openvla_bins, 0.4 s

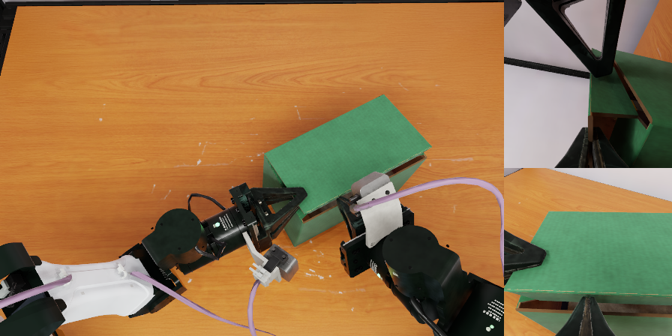R 130 53 693, -42 -54 73, 88 -44 18, 0. L 66 40 701, 89 -43 13, 13 52 85, 3. Camera 850, -2 -40 -92

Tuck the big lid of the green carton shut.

128 128 128 128 128 128 0 128 125 121 122 132 128 0
